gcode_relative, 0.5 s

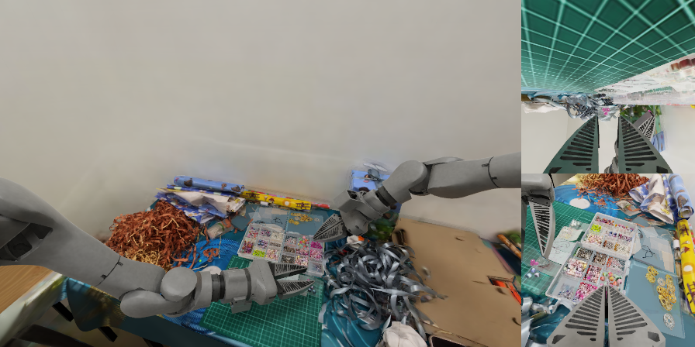R 518 -173 57, 9 61 -79, 99 2 13, 1. L 381 -105 60, 28 -92 -29, 96 29 0, 33. Base. Camera 44 24 622, 84 -1 -54, -1 -100 0

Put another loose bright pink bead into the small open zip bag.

T1 G91 G1 X1.0 Y-2.2 Z4.0 A-0.2 B0.0 C-0.1 S0.0
T2 G91 G1 X0.0 Y0.0 Z0.0 A0.0 B0.0 C0.0 S29.7
